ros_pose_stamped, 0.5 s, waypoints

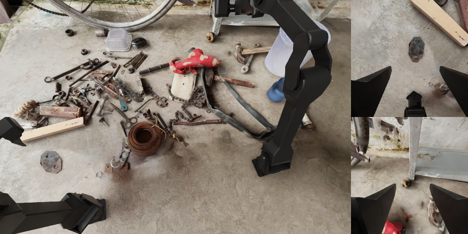R 581 -347 239, 77 -11 -63, -14 -99 0, 60. L 202 487 166, -2 -1 -100, 62 -79 0, 86. Camera -11 38 653, 41 -11 -91, -24 -97 0
right_pose: {position: {x: 0.5806, y: -0.3467, z: 0.2390}, orientation: {x: 0.900, y: -0.064, z: 0.430, w: 0.032}}
right_gripper: {position: 0.0599}
left_pose: {position: {x: 0.2021, y: 0.4870, z: 0.1659}, orientation: {x: 0.945, y: 0.327, z: -0.012, w: 0.004}}
left_gripper: {position: 0.0860}

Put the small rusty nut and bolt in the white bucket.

right_pose: {position: {x: 0.5635, y: -0.0505, z: 0.1617}, orientation: {x: 0.902, y: 0.120, z: 0.412, w: -0.053}}
right_gripper: {position: 0.0598}
left_pose: {position: {x: 0.2021, y: 0.4872, z: 0.1658}, orientation: {x: 0.945, y: 0.327, z: -0.013, w: 0.003}}
